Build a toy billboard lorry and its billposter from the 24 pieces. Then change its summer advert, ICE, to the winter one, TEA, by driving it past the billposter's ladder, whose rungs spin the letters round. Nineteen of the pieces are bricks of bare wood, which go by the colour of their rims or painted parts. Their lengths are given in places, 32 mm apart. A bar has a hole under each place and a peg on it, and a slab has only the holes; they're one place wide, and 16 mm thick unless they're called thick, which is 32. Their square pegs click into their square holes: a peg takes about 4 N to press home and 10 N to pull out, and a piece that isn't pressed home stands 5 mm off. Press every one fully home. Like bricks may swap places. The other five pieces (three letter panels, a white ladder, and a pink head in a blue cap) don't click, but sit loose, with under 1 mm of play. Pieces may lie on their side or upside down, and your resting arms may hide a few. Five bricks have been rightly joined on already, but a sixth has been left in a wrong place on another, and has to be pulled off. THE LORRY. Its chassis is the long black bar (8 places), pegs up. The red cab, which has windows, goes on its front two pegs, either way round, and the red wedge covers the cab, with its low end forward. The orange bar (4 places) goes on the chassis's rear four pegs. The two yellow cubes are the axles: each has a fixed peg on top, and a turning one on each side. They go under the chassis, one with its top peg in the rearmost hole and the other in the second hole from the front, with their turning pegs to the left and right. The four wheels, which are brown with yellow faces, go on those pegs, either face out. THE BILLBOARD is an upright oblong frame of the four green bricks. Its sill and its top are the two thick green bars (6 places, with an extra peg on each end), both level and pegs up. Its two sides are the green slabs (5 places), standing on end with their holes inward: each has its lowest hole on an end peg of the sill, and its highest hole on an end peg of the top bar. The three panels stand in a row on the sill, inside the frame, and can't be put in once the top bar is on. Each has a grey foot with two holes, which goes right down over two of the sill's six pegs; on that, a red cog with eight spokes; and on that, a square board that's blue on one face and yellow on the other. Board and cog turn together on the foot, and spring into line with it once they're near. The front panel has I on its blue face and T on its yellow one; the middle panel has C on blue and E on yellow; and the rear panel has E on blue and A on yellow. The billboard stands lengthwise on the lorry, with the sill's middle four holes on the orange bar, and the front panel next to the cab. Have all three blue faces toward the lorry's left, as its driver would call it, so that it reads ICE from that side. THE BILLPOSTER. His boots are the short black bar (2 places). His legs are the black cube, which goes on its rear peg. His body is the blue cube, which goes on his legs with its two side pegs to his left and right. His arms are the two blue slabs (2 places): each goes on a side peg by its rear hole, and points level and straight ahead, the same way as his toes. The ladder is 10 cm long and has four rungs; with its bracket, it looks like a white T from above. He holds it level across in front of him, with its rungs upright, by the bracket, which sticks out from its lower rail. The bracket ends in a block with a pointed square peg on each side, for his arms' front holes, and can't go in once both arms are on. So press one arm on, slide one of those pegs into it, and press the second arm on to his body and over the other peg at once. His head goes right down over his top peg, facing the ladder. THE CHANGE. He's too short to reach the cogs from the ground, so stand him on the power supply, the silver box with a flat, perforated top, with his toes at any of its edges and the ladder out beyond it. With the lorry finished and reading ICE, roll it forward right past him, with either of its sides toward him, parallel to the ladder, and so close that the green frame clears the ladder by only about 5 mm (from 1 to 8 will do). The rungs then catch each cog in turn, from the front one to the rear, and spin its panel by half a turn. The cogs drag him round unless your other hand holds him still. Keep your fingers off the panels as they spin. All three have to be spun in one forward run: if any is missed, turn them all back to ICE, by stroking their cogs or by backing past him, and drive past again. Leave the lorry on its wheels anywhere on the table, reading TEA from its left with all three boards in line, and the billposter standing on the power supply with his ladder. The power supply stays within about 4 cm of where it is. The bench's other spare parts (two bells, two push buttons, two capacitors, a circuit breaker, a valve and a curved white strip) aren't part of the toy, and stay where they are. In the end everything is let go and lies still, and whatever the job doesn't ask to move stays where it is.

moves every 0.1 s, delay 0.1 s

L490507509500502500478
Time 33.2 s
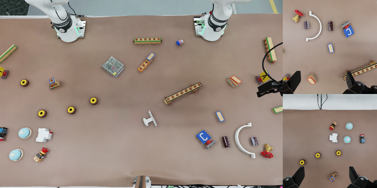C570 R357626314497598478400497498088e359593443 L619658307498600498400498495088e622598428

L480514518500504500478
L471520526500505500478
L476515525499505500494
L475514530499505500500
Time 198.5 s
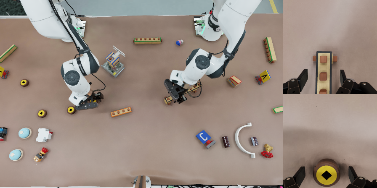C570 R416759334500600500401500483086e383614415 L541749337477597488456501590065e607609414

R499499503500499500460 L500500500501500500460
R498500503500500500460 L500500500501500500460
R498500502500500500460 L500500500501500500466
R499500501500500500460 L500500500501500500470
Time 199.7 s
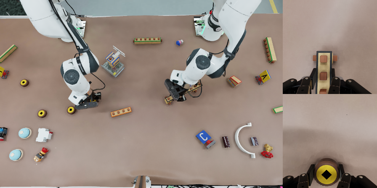C570 R416758335500600500402500483052e382613416 L542749337478597489456500590031e608608414

R501477500 L497481499
R509469501500493498490 L493471498502498503490
R517466504500487497490 L491463497503496506490
R525470508499481495490 L486460497506494508490
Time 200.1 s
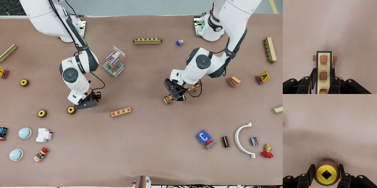C570 R418752333502600498403502477052e381610418 L540744337476597491454497589031e609607416

R529476509499479494490 L484460496507494510490
R531482510499477494490 L480464495509493511490
R531485508498477493490 L477467494510492512490
R532486505497477493490 L476474493511492513490
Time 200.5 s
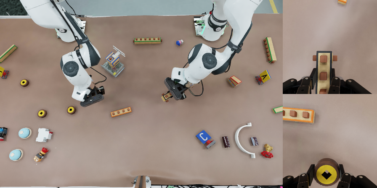C570 R426746335508600497410506457052e380607421 L535733337468595496448486584031e612604419

R532485504496477493490 L475479492511491513490
R532485503495477493490 L474487491512491513490
R533484504494477493490 L472493490512491514490
R533484504494477493490 L470500488513491514490
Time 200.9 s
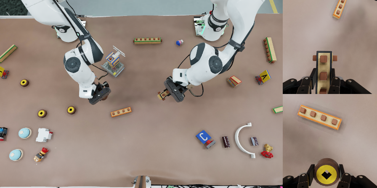C570 R437741336516599495424509436052e379606422 L529725336458591504443470576031e613604418

R533484504493477494490 L469504487514491514490
R532484504493477494490 L469506486515490514490
R533484503493477494490 L468506486516490514490
R533485503492478494490 L468506486517489513490
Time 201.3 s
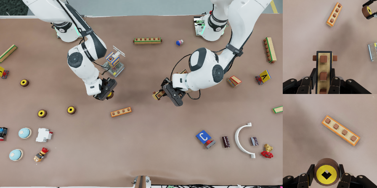C570 R448736338524597492446506416052e378605423 L521724336446583513441451565031e615609412

R533484503492478494490 L468505486517489513490
R533484503492478494490 L468506486517489512490
R533484503491478494490 L469508486518490512490
R534484501491478494490 L469512486518490512490
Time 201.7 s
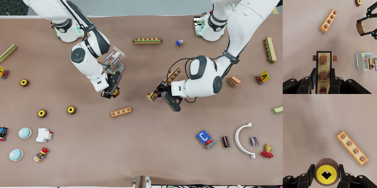C570 R457732339531595490466501406052e377605423 L514724334437575520442438553031e616615406

R534484501490479494490 L469516486519490512490
R535485501490479494490 L469521486519490512490
R536485500490479494490 L468524486519491512490
R527491499494486496490 L475521487514493509490
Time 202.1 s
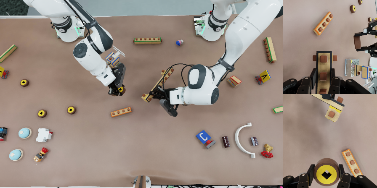C570 R468726340539591486492489401052e377605423 L506727333428563528446423534031e616624398

R526494497494487496490 L477519488513493507490
R525496496494488496490 L478517489512494506490
R527496495494488495490 L479515491511494505490
R522498494497492496490 L482513493508495504490
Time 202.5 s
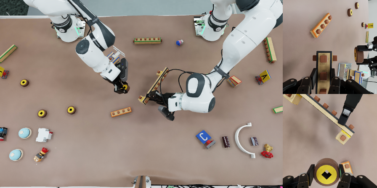C570 R473723342542589485504482402052e377605423 L502730331424556531449417525031e616631393

R519504492499496496490 L484511494506496503490
R516509490500498497490 L486509496505496502490
R516511489501499497490 L487508496505496502490
R517512489 L488507496505497502490
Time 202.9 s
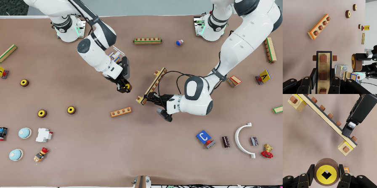C570 R475723342544588485510478403052e377606422 L499730331421553532451415520031e615635391

R518512489 L488508497505497502490
R519511489500499498490 L488509496504497501490
R519511490 L489510496504497501490
R517509490 L490511497504497501490
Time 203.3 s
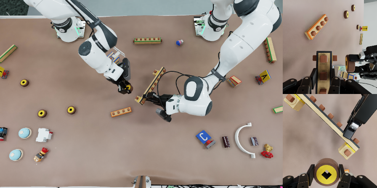C570 R477725342545588485510478403052e377607420 L498729331421551533452414518031e615635391

R514508490 L492511497503497501490
R511506489 L493512497503497501490
R510506489 L493512497503497501490
R509505489 L493512496502497501490
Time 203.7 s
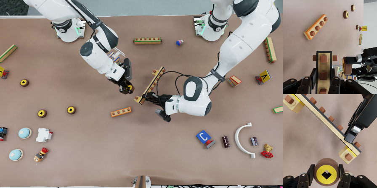C570 R478726342546588485511478403052e378608419 L497729331420550534452414517031e615636391

R509505491 L494511496502497500490
R507504494 L495509496
R504503497 L497506496
L499502497
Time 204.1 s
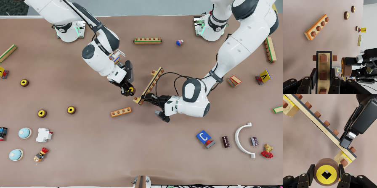C570 R481728339546587485511478403052e379610417 L495732330419549533453413514031e614639390

R499498502 L501500498
R498497503 L502499499
R498497503 L503499500
R497497503 L503499501
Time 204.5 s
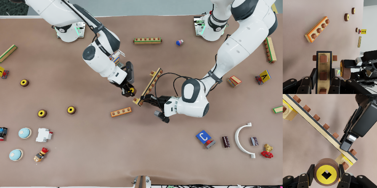C570 R481728339547587485510478403052e379611416 L495732329419549532453413513031e614639389

R497497503 L502499502
R497497502 L502499502
R497498503 L502499502
R497498503 L502499502
R497499503 L502499502
R497500503 L502499503
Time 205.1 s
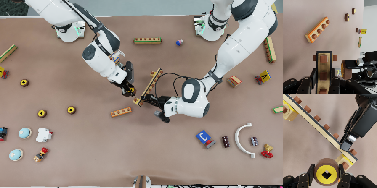C570 R481727339546587485510478403052e379611416 L495732329419549532452413514031e614639390

R497501502 L502500503
R497502502 L502501503
R498501501 L501501503
R498501500 L501501502
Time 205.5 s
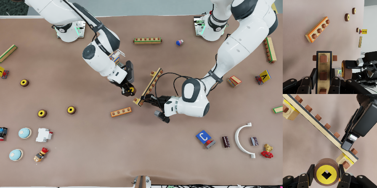C570 R481727339546588485510478403052e379610417 L495732329420550532452413514031e613638390

hold
hold
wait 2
R501499490
R503499484500499500490
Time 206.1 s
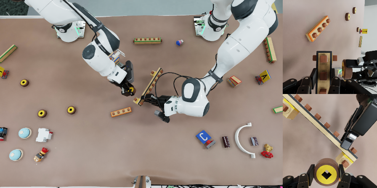C570 R480727339546588485510478403052e379610417 L495732330420550532452413514031e613638390

R505499479499498499490
R508499478
R510502479500497499490
R512505481500496499490
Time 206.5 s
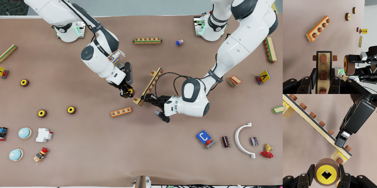C570 R479726335545588484510477403052e379611416 L495732330420550532452413514031e614638390

R513507481500496499490
R514509482500496499490
R514509482500496499490
R514509482500496499490
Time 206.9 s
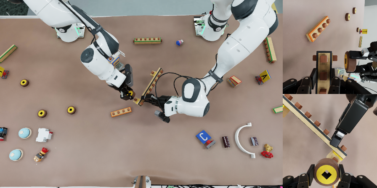C570 R480726333545588484510477403052e379612415 L496732330420550532452413514031e614638390

R514508485500496499490
R513508488500496499490
R512508491500497499490
R511508493500497499490
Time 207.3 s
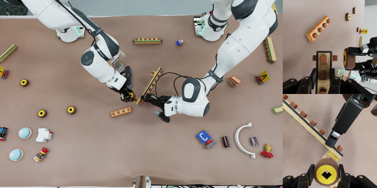C570 R480726330546588485511477403052e379614413 L496732330420550532452413514031e614638390

R511507494500497499490
R511507494500497499490
R510506494
R508505495
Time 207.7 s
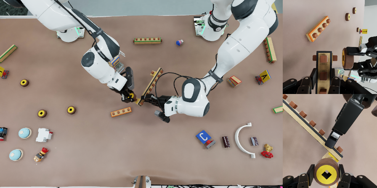C570 R482727329546587486512478403052e379615412 L496732330420550532452413514031e614638390

R505503496
R502500498
hold
R498497501
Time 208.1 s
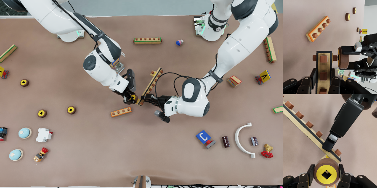C570 R484728328547587486513478403052e380617410 L496732330420550532452413514031e614638390

R498498502
R497498502
R497498503
R497498502
R497498502
R497498502
R497498503
R497499503
R498500503
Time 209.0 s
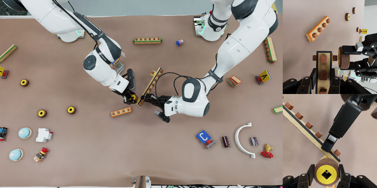C570 R484728328547587486513477404052e380617410 L496732330420550532452413514031e614638390

R498501502
R498501502
R498501501
hold
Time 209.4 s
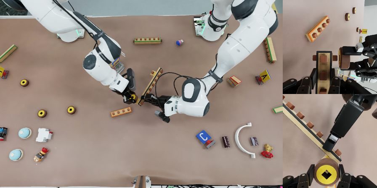C570 R483728329547587486514477404052e380616411 L495732330420550532452413514031e614638390

R501500499
R502501499
R503501499
R503501499
R503501499
R503501499
R503501499
R503501499
R503501498
R502501498
R502501498
R502500498
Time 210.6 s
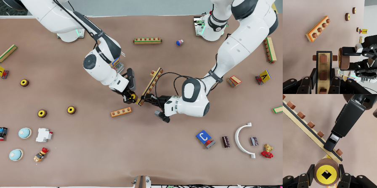C570 R483728329547587486513478403052e380616411 L495732330420550532452413514031e614638390

R502500498
R502500498
R502500497
R502500497
R503501496
R503501496
R503501497
R503501497
R503501497
R503501498
R502501498
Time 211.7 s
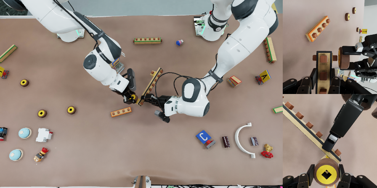C570 R484728328547587486513477404052e381617411 L495732330420550532452413514031e614638390

hold
hold
hold
hold
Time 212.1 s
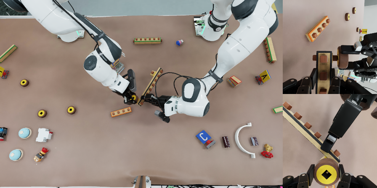C570 R484728327547587486513477403052e381617410 L495732330420550532452413514031e614638390

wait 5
R499499503501501500490
R498499505
R498499505
R498499505
R498499504
R498499504
R497499504
R497499504
R497499504
R498499504
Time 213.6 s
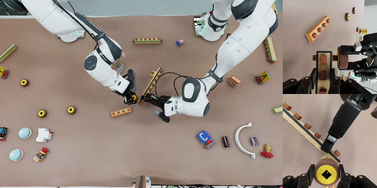C570 R484728328547587486512478403052e381617410 L495732330420550532452413514031e614638390

R498498503
R498498502
R498498501
hold
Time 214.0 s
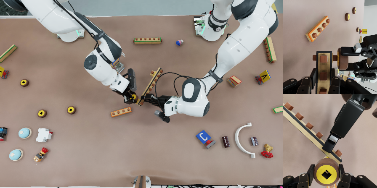C570 R484728329547587486512478403052e381617411 L495732330420550532452413514031e614638390

hold
hold
hold
R500501498
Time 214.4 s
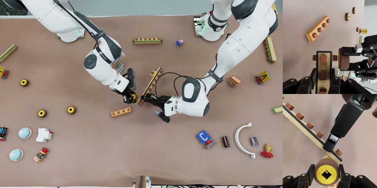C570 R483728329546587486512478403052e381616411 L495732330420550532452413514031e614638390

R501500498
R502500499
R502501499
R502501499
R502501499
R502501499
R502501499
R502501499
R502501499
R501501499
R501501499
R501501499
R501501498
R501501499
R502502498
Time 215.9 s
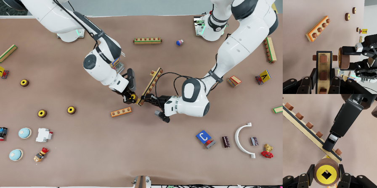C570 R483728329547587486512478403052e380616411 L495732330420550532452413514031e614638390

R503503498
R503503498
R503502497
R503500497
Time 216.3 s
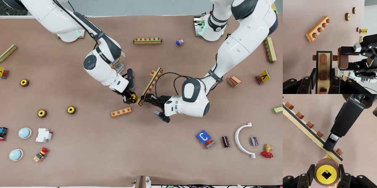C570 R483729329547587486512479403052e380617411 L495732330420550532452413514031e614638390

R503500497
R503499496
R503499496
R503499497
R503500498
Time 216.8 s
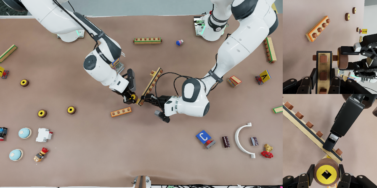C570 R483729329547587486512478403052e381617410 L495732330420550532452413514031e614638390

R502501499
R502501500
R502501500
R503501501
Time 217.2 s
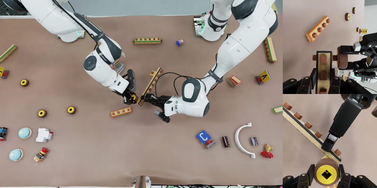C570 R484729328547587486512478403052e381617410 L495732330420550532452413514031e614638390

R502501501
hold
hold
hold
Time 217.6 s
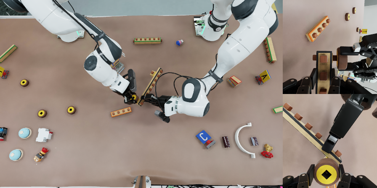C570 R485729328547587486512478403052e381618410 L496732330420550532452413514031e614638390

R501502500
R502503500
R502503500
R501503500
R501503500
R501502500
R501502500
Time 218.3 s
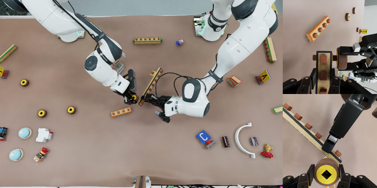C570 R485730328547587486512478403052e381618410 L496732330419550532452413514031e614638390

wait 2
R501501500501499499490 L499498500
R502503500502498499490 L497496501500501501490
R503505501501498497490 L496493501
R504507502501498496490 L494491501
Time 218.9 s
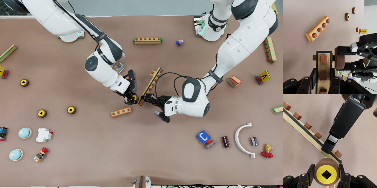C570 R485730328547587486512478403052e382618409 L496732330419550532452413514031e614638390

R504508503500499498490 L493489502500501502490
R503509504499500501490 L491487502500501503490
R503509505500500504490 L490485503501501503490
R502511506501500507490 L488483504501501504490
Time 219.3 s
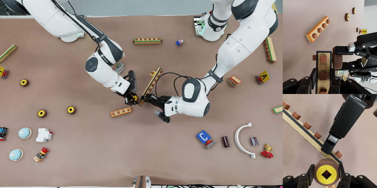C570 R486731327548587485512477404052e382619409 L496732329419550532452413514031e614638390

R502511506503500505490 L486480505501502504490
R501511507505499503490 L483477506501502505490
R501510508505498498490 L482476506501502505490
R501509508505498495490 L482476506501502505490
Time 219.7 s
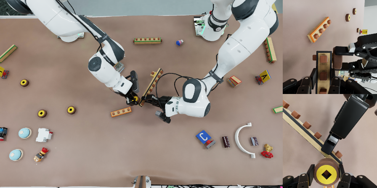C570 R486732327545588485513477404052e384620409 L496732329419550532452413514031e614639390

R502510509504498494490 L482476506501502505490
R502510510502499495490 L482477507501502505490
R501511510501500499490 L483477507501502505490
R501513511501501503490 L483478508502502505490
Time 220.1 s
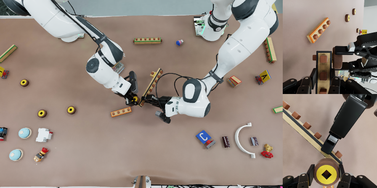C570 R486731326548587486513477404052e382620408 L496732328419550532452413514031e614639390

R501513512502501505490 L483479508502502505490
R500513511503501506490 L483478508502502505490
R499508509504500503490 L488485507501502503490
R498503507504499499490 L493492506501501501490
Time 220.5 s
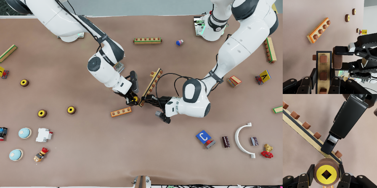C570 R486731326545588484513476404052e384620409 L496732329419550532452413514031e614639390

R498499505504499496490 L497498505
R497496504503499494490 L500503504501501499490
R497494504502498494490 L503508504500501498490
R496493504500500496490 L505511504
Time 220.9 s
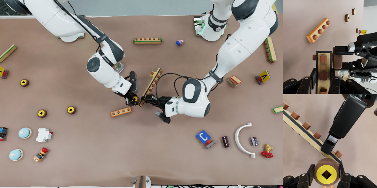C570 R486731326547587486513477403052e383620409 L496732328419550532453413514031e614639390

R496492504498501498490 L507514504500500497490
R496492504499501500490 L507514504500500497490
R496493504500501502490 L507514504500500497490
R496494505 L505511504
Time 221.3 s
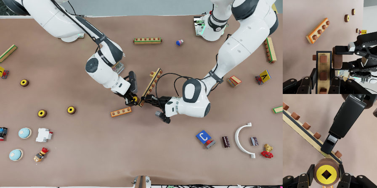C570 R486731326548586485512477404052e382620408 L496732328419550531453413515031e614639390

R497495505 L503509505501501498490
R497496505 L502505504
R497497505502501501490 L500502504501501499490
R497496505 L500501504
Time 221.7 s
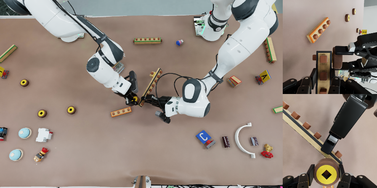C570 R486732327547587485513476404052e383620408 L496732329419550532452413514031e614639390

R497496505 L500501504
R497496505 L500501504
R497496505 L500501504
R497496505 L500501504
R497496505 L500501504
R498496504 L500501503
R498496503 L500501502
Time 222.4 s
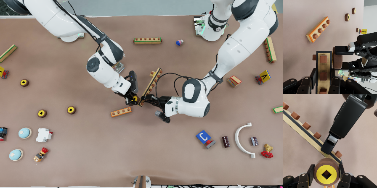C570 R486731327546587486513478403052e383619409 L496732330419549532453413514031e614639390

R499497502
R499497501
R499497500 L501502500
R499497500 L502502500
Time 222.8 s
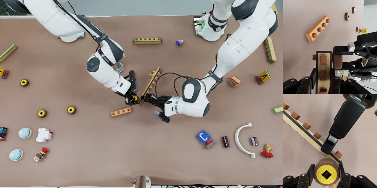C570 R486731328546588487513479403052e383619409 L495732330419549533453413514031e614639390

R500497500 L502502499
R500497499 L502502499
R500497499 L502502499
R500498499 L502502499
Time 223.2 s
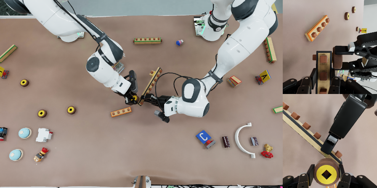C570 R485731328546588487512479403052e382619409 L495732330420549533453413514031e614639390

L502503499
L502503499
L503503499
R501499499499500499516 L503503499
R501499499499500499516 L502503499
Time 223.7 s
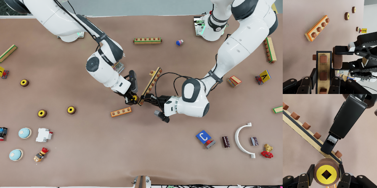C570 R485731328546588487512479403052e382619410 L495732330420549533452413514031e614639390

R501499499499500499516 L502503499
R500499500499499500513 L502503499
R491493503 L500498499
R484487505 L498496499
